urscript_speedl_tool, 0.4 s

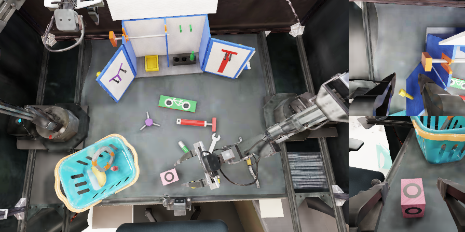R 19 679 -23, -90 29 -34, -35 2 94, 62. L -271 521 446, 1 100 0, 100 -1 9, 32. Camera 814, -1 97 25, 100 1 0

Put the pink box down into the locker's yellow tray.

speedl(in_tool([-0.014, -0.003, 0.001, -0.01, 0.00, -0.02]), a=5) # right
rq_move(7) # right
speedl(in_tool([0.000, 0.000, 0.000, 0.00, 0.00, 0.00]), a=5) # left
rq_move(126) # left
